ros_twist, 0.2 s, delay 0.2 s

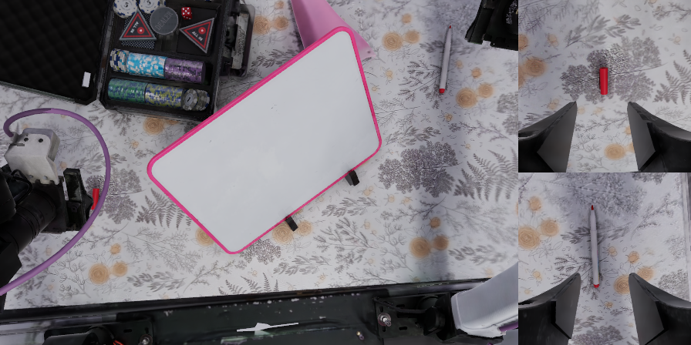R 479 -417 117, 47 -13 -87, -26 -97 0, 50. L 270 303 101, 48 -8 -87, -16 -99 0, 50. Camera 237 -20 754, 7 0 -100, -9 -100 -1

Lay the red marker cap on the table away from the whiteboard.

right_twist: {linear: {x: 0.001, y: 0.001, z: 0.004}, angular: {x: 0.00, y: 0.00, z: 0.00}}
right_gripper: {position: 0.050}
left_twist: {linear: {x: 0.000, y: 0.000, z: 0.000}, angular: {x: 0.00, y: 0.00, z: 0.00}}
left_gripper: {position: 0.050}
